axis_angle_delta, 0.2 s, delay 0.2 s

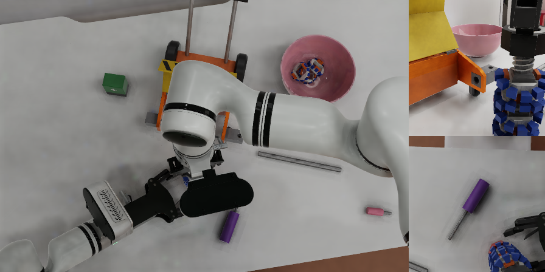R 316 -2 142, 0 0 -100, -9 100 0, 42. L 301 29 22, 37 -82 -44, -91 -42 0, 58. Camera 152 9 975, 25 -4 -97, -15 -99 0

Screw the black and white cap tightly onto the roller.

right position: 0.0 0.0 0.0; rotation: -0.97 0.05 -0.26 0.1; gripper: 0.0
left position: 0.6 -1.3 -0.3; rotation: -0.98 -0.14 0.16 0.3; gripper: 5.9
